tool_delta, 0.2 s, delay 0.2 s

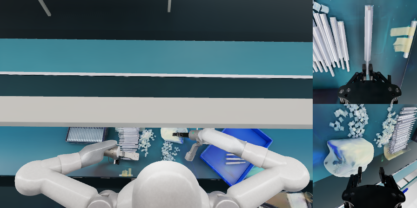R 132 1072 299, -52 82 23, -85 -53 -1, 40. L -241 1197 179, 0 100 1, -8 1 -100, 6. Camera 1244, 0 90 43, 100 0 0

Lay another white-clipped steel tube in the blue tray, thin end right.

R583593491478511463501 L500500500500500500494
